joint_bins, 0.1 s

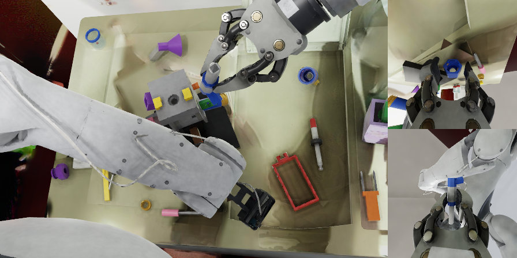R joints 44 -47 -51 -92 103 44 75, 322 -99 398, -47 78 -40, -68 -62 -40, 19. L joints 5 -101 36 -82 24 -16 -68, 264 -17 16, 12 22 -97, -87 50 0, 54. Camera 105 -205 847, 31 25 -92, 11 -97 -23

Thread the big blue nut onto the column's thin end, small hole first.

128 128 128 128 128 128 128 0 122 129 123 120 122 130 122 116
